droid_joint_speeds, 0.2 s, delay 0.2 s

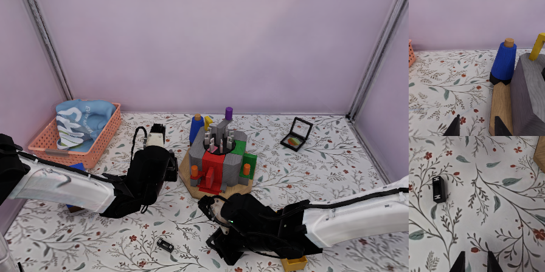R joints 71 101 51 1 5 19, 166 -2 54, 34 59 -73, 77 -62 -14, 22. L joints -49 100 47 30 -44 -16, 371 136 148, 96 -8 -27, -8 -100 0, 36. Camera -171 12 679, 76 2 -65, 2 -100 0

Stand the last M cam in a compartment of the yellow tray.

[0.08, 0.38, 0.12, 0.05, -0.04, -0.01, 0.77, 0.00, 0.00, 0.00, 0.00, 0.00, 0.00, 0.62]
